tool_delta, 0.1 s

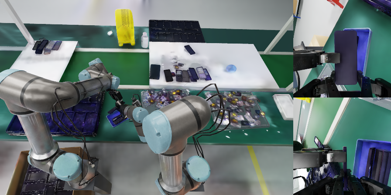R -166 922 546, -52 67 53, 47 74 -48, 9. L -153 934 593, 47 74 -48, -52 67 52, 52. Camera 1039, 2 82 57, 100 -3 0

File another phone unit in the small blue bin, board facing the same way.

R500500500500500500492 L500500500500500500486
